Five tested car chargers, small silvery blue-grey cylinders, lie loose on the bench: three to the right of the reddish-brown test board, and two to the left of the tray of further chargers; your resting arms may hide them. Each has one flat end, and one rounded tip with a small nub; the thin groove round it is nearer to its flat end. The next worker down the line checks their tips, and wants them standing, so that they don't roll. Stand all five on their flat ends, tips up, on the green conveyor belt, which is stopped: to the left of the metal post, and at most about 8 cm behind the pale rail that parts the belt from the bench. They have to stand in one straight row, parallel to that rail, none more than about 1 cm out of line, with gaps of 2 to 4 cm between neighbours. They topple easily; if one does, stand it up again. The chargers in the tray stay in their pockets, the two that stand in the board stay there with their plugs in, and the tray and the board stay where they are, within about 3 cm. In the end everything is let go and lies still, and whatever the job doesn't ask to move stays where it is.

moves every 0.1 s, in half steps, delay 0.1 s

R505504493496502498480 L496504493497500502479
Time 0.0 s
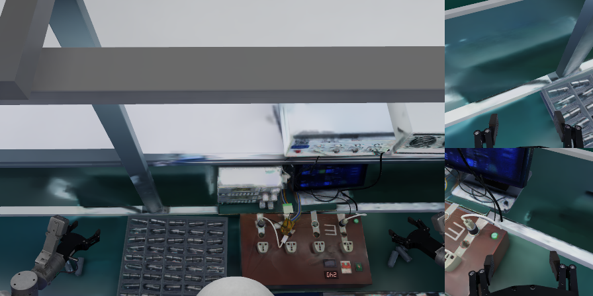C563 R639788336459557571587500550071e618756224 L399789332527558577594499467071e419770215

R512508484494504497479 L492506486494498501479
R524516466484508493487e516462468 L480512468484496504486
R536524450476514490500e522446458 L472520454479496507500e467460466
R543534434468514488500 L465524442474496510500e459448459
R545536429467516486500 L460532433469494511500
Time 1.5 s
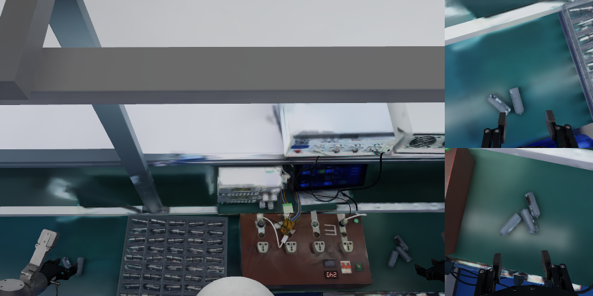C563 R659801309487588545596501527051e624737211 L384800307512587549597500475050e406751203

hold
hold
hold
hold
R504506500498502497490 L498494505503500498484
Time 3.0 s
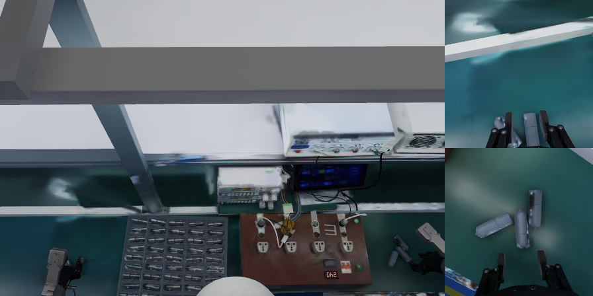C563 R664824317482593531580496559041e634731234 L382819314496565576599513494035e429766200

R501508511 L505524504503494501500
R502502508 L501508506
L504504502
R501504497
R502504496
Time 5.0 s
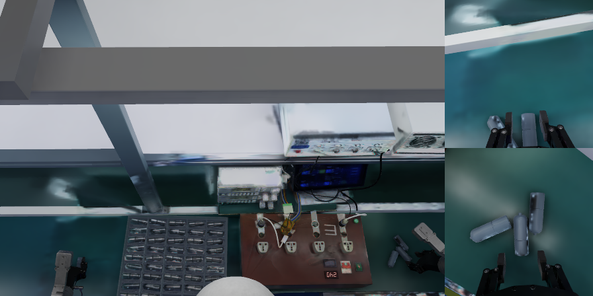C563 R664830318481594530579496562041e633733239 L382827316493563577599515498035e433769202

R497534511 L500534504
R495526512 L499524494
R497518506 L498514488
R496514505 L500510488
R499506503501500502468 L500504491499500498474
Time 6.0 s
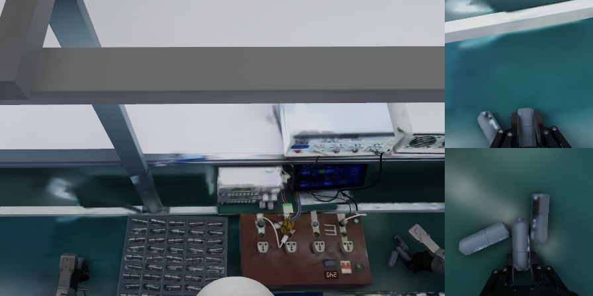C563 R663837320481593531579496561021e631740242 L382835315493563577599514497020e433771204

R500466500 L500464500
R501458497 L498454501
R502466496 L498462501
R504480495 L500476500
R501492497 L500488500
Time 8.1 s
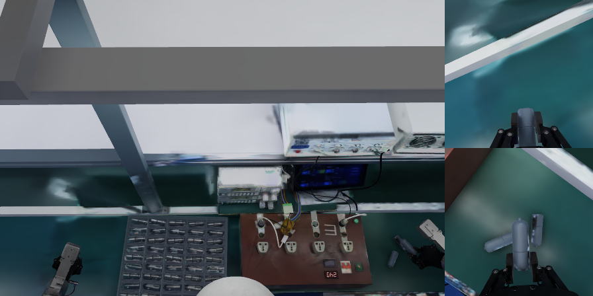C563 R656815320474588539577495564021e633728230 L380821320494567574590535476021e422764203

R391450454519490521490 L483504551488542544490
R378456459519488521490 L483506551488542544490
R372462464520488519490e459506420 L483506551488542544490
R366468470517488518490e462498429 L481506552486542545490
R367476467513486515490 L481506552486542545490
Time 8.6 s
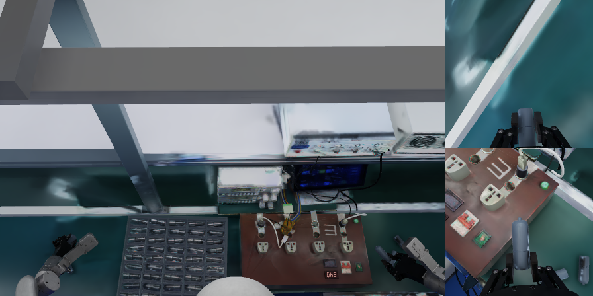C563 R626802312455574550570495571021e624733209 L376822333494573568554560440021e404757215

R365478477513488515490 L482504554488542544490
R361480482513488515490 L481504552488542544490
R359486486511488515490 L479500553488542544490
R360488487508488514490 L479498553488542544490
R357492491507486512490 L480496555488542544490
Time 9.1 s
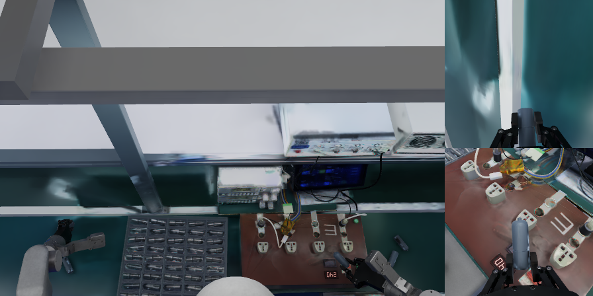C563 R595797308442563551563495577021e616735198 L372824344490578562506563422021e393750229

R357494496507486512490 L480494555487542542490
R358494500505488513490 L480492555487542542490
R357496503504488511490 L479490553488542544490
R356498505503488510490 L482488554490542543490
R355498508503488510490 L487486554489542541490
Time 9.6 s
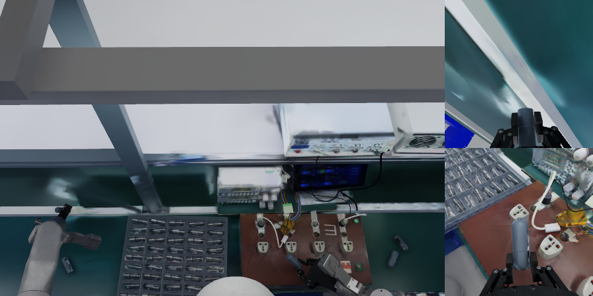C563 R555796308430553547555498584021e615740200 L366823358481580557447540426021e390747246

R356500513503488510490 L487486551489542541490
R356500517503488510490 L486486549489542541490
R357502523505488509490 L488492544488538536490
R357502528506490510490 L490496540490534531490
R365504530503492510490 L494520526495520519490
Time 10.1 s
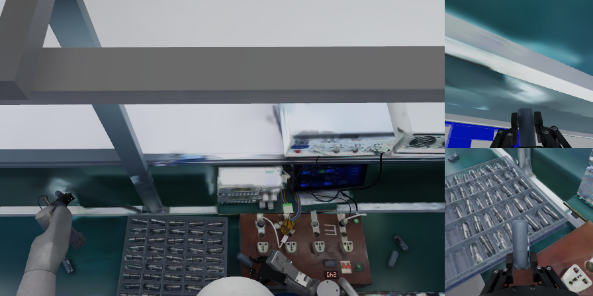C563 R522799309423549541547502588021e615755214 L362821368473578557415509448021e392746257

R371504532503492510490 L498542513498508508490
R395504530504494507490 L502546503
R415504525501496506490 L502536503
R445504517 L502524503
R465502511 L501516502
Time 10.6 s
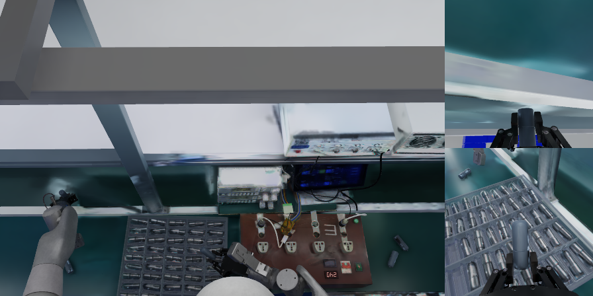C563 R492802315418544536542503591021e599774228 L361829371472577557410500456021e395749262

R482502505 L499506503
R492500502
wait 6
L500502500
L500504500
L500504500
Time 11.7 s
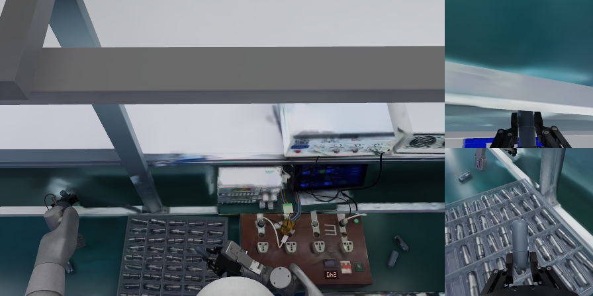C563 R489803316417543536542503591021e596776230 L361831372472577557410500456021e396750263

L500504500
L500506500
L500506500
L502506499
L502506499
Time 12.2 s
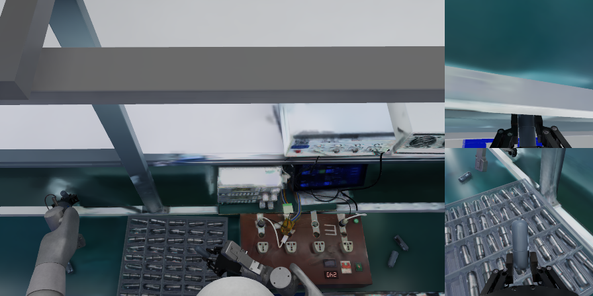C563 R489803316417543536542503591021e596776230 L361832372472577558410500456021e396750264

L501508497
L502510496
L500500500
L500500500500500500490
hold
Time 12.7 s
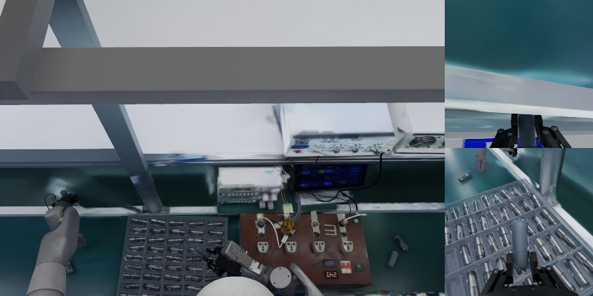C563 R489803316417543536542503591021e596776230 L361831372472576558410500456021e396750264

hold
hold
hold
L502500499500500500520
L500500500500500500520
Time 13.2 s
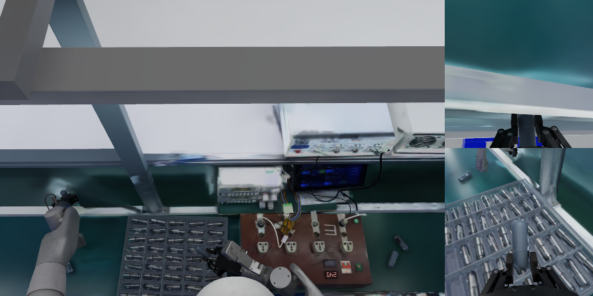C563 R489803316417543536542503591021e596776230 L361832372472576558410500456022e396750264

L499500498500500500515
hold
L501490493
L505478488
L511456475499498498500
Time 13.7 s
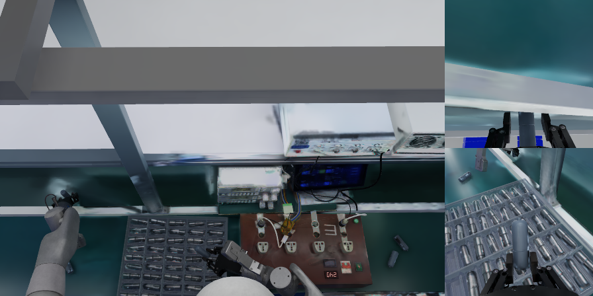C563 R489803316417543536542503591021e596776230 L362830372472576558410500456039e395749262

L519440464
L534442458495482482500
L550456454490466466500
L566468458492460457500
L569480456490456453500
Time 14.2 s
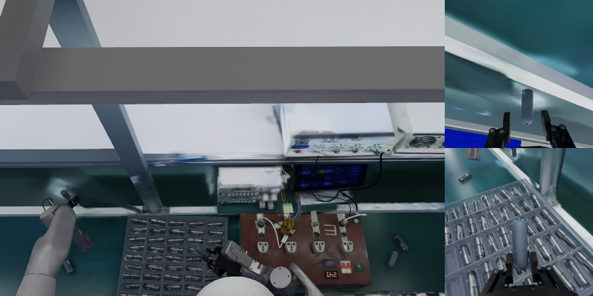C563 R489803316417543536542503591021e596776230 L371818362476584549422513439039e390745253

L574488456491458452500
L578490458492460449500
L575494453489460449500
L576492455489462449500
L579492453489464449500
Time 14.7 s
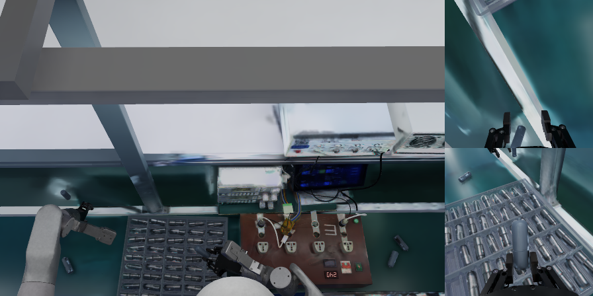C563 R489803316417543536542503591021e596776230 L390815350503593536463534413039e390747248

L579492453488464447500e488482466
L581492452487466445500e485474465
L572490448485470449500
L579490449484470447500
L582488449483470445500
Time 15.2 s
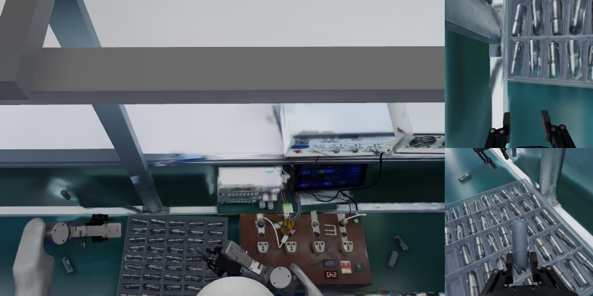C563 R489803316417543536542503591021e596776230 L412811338539586532511530405039e389745239

L583486448483474445500e500494456
L583484448480474445500e500490456
L578486447478476448500
L584482450477476447500
L587478451474476446500
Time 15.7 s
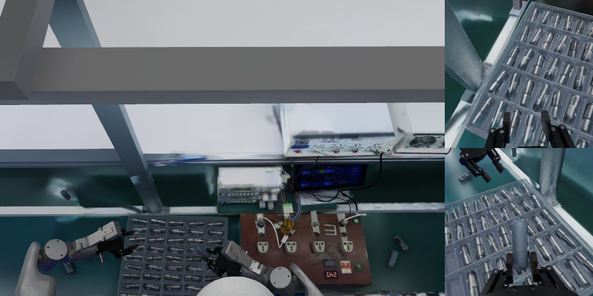C563 R489803316417543536542503591021e596776230 L434806326570563533543499410039e392747227

L588474453474476446500e526516449
L590472456473476449500e528514448
L589474454471476450500
L589472463472478451500
L588474469473478456500
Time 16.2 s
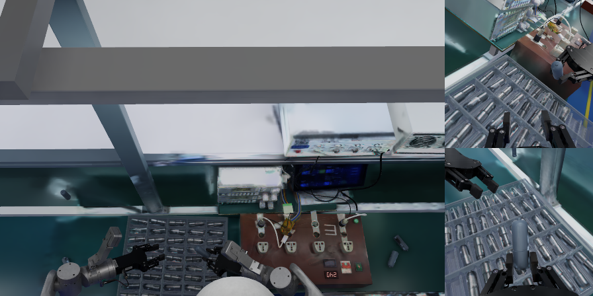C563 R489803316417543536542503591021e596776230 L457798315586534539551455427039e401753214

L578480479479482466500
L567486488483488473500
L546492499489492481500
L531496503494496490500
L516498505
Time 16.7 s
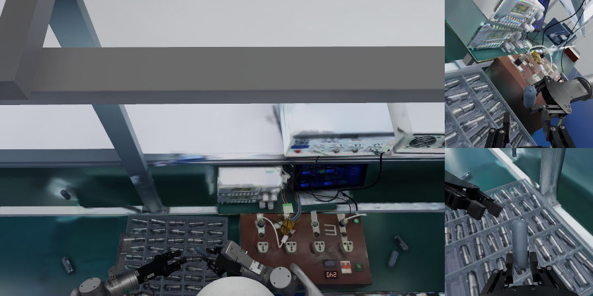C563 R489803316417543536542503591021e596776230 L473795312587519546545432442039e411759206

L506496503
hold
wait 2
L514500504
L526500509
L542500513
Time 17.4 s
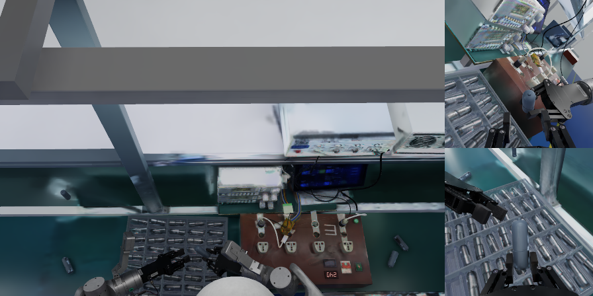C563 R489803316417543536542503591021e596776230 L476795313587518546545431443039e412761207

L549500518
L544500517
L534502515
L520502512
L511502507
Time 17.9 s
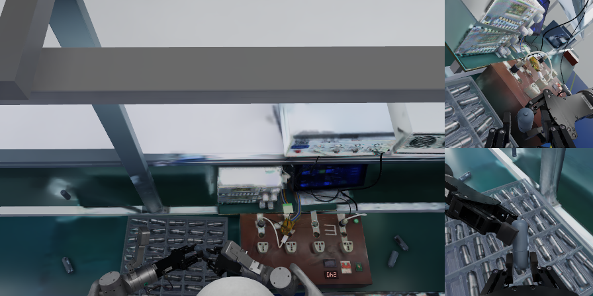C563 R489803316417543536542503591021e596776230 L485795317587518546545431443039e416766210

L505504502500500500469
L502502499500500500469
L500502500500500500480
L502500499500500500488
L502500499500500500488
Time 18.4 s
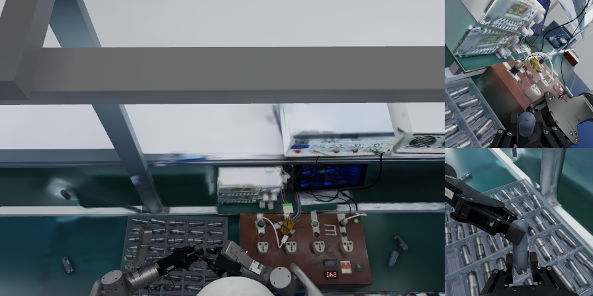C563 R489803316417543536541503591021e596776230 L486796318587518546545431443021e416766211

L502500499500500500488
R501500502501500502515
R501500502501500502515
R515498494500500500512 L494494501
R526494485 L485486506
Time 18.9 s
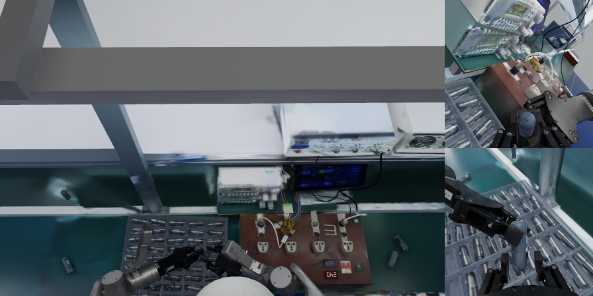C563 R490802316417542537542503591034e597775229 L486795317587518546545431443021e416766211

R552482478501502502500 L463478512501498502490
R572472473500504504500 L445474513502496503490
R604468480499512510500 L420490525501492511490
R625464494499520514500 L402508535503486517490
R637476498496524514500 L394524548503482521490e489496509
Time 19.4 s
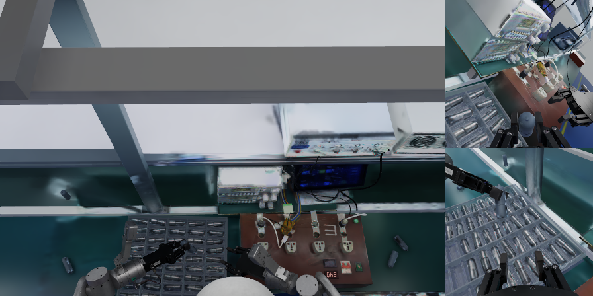C563 R508794314417536543548505587035e606765218 L473792321584522550550434444021e412764212

R638482500493524516500 L395532555504480523490
R639490502489526513500 L397528561506480522490
R643500504485528511500 L396530563504480523490
R641504505482530508500 L396528563505478525490
R642506507481532506500 L396526563505478525490
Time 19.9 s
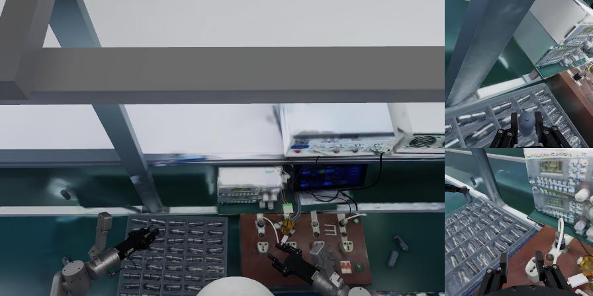C563 R544788317425530560566519573035e610749201 L447800335568536564572448453021e409763216

R639510506477532504500 L396526563504478523490
R640516508473534501500 L394522564504478523490
R637518507473534497500 L394520560504478523490
R637520507472536495500 L396518559502478524490e498512538
R632524506471538493500 L395516557501476522490e500512541
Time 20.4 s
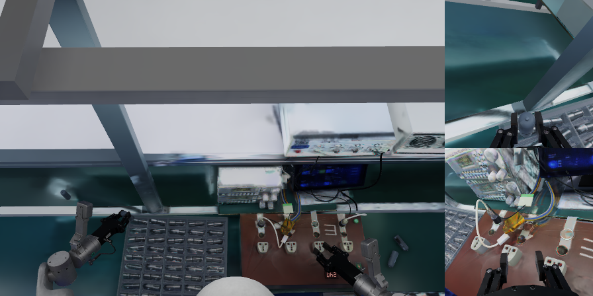C563 R576791319443542571582533547035e608743194 L423807349547545575587465466021e407765223

R629526505472538491500e496512505 L393510558503476521490
R625528505471538489500e501520513 L391510555501478522490
R625528510471538489500 L390508553501478522490
R621534510472538486500 L389506551501476522490
R621536510473538485500 L391506550500476521490
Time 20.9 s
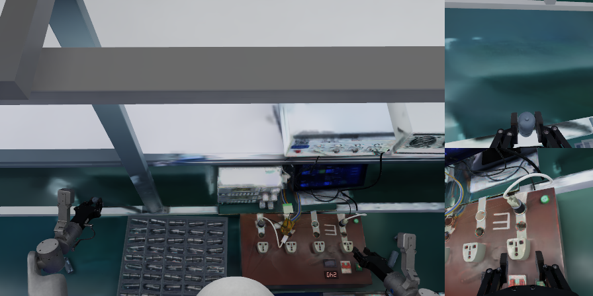C563 R613801320477569568595532500035e609746197 L393812364518553583598486488021e406766235

R614540511473538485500 L407508546501480518490
R615546513475538484500 L420514541501482518490
R600550515479536487500e520530560 L452532525500490512490
R593556514479534487500e523522561 L483544514500496504490
R572556510483526487500 L496544505e518514520
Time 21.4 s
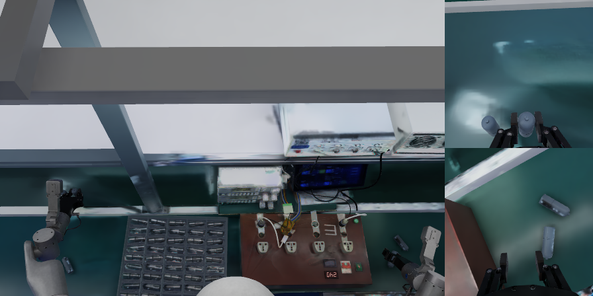C563 R643815320509586550591514460035e612755210 L374818372498554584600501502021e406766246

R549550514488520491500 L499534503e516512516
R526540510493512495500e517496527 L498520504
R510526513499506498500e524482514 L497512502
R510512501 L499504503
R503506498
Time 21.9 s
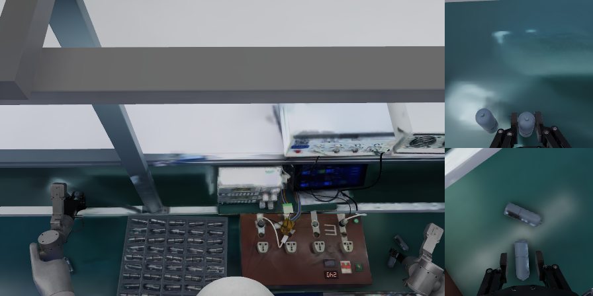C563 R652826321521589541585504448035e615757218 L374825373497555584600501503021e409768249

hold
hold
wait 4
L500502500
hold
L500504500
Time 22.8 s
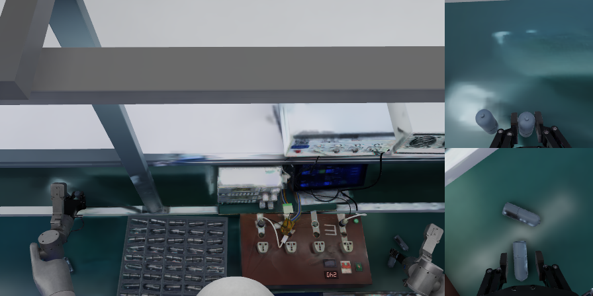C563 R652826321521589541585504448035e615757218 L374825373497554584600501503021e409768249

L500506500
L501508497
L501510497
L501512497
L500500500500500500490
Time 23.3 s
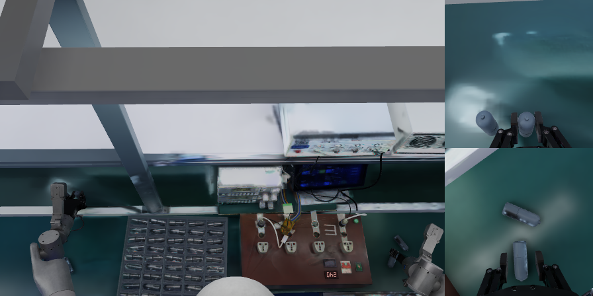C563 R652826321521589541585504448035e615757218 L373825374497553584600501503021e409768249

L500500500
hold
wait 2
R498510501 L500500500500500500515
R499520503 L500500500500500500515
R501534506 L500500500500500500512
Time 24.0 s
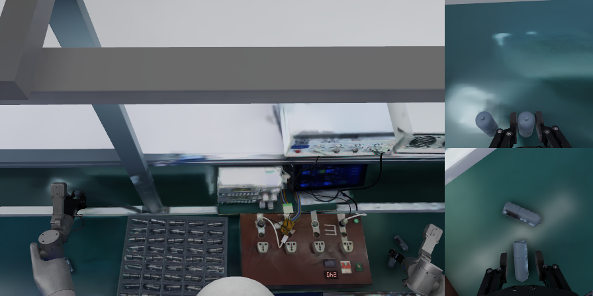C563 R652828321521589541585504448035e616757219 L374825374497553584600501503028e409768249

R502542508e513492515
R501536506e514490513 L500490488
R505526504 L501480477
R503516505 L497464458496500498500
R500508504 L498454444492498493500
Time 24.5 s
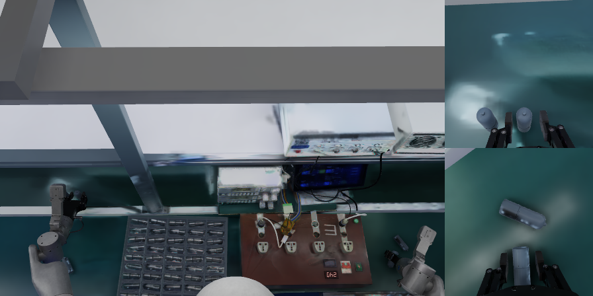C563 R652836322521589541585504448035e617756221 L374823372498554584600501502035e408768247

R500502504500500500474 L500466438472498479500
R501500502500500500474 L500486436454500464500
R501498502500500500484 L495488438447500463500
R501498502500500500489 L493496435443500464500
R501490502500500500489 L496502429439500470500
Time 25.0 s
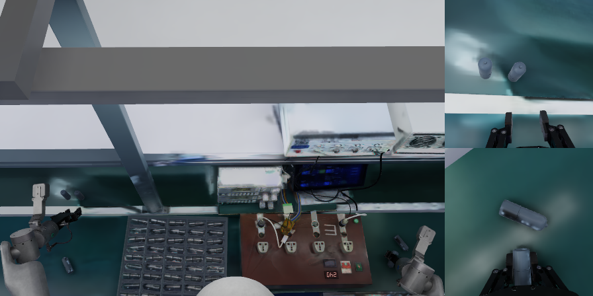C563 R652837323521589541585504448021e617756221 L376819353516579559596475508035e398758243

R501480502500500500489 L489504424437498478500
R501464502 L489502444455498489500
R500456500 L488498466474496499500
R501464502 L486504462477496504500
R501476502e513480495 L487504461476496507500
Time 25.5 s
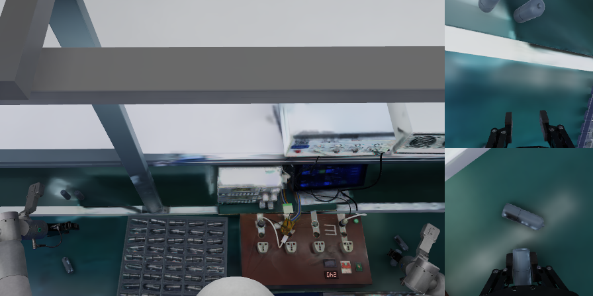C563 R652830323521589540585504447021e618755220 L376820338529593523591465522035e388740254

R500488500e514478497 L487502464479496507500
R502496499 L488500466479496507500
L492500465480494509500
L487498464479492512500
L488498459477488513500
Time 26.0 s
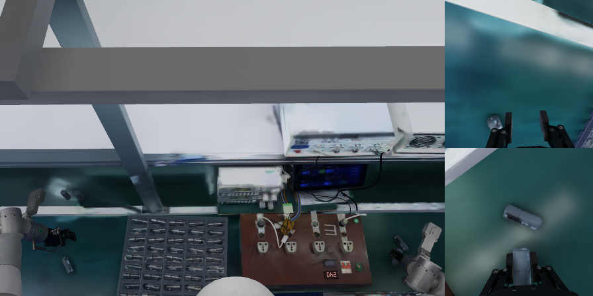C563 R652828323521589540585504448021e619753220 L374821330524597507591475533035e385726258

Re509488500 L488496459478486517500
Re511486499 L486494459479486516500
L491496464480486514500
L488502470483486514500
L491510475486486512500
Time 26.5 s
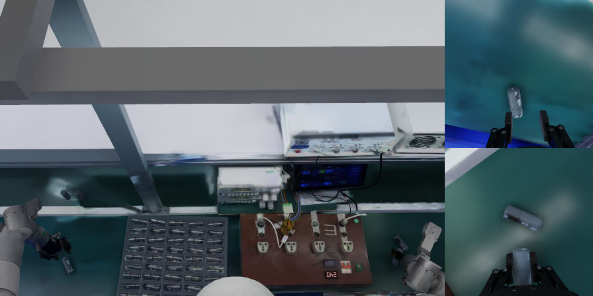C563 R653828323521589541585504448021e621751220 L371821318511599488587497549035e384719260

L496518484492492507500
L499524494496496505500
L500518496
L502508496
hold
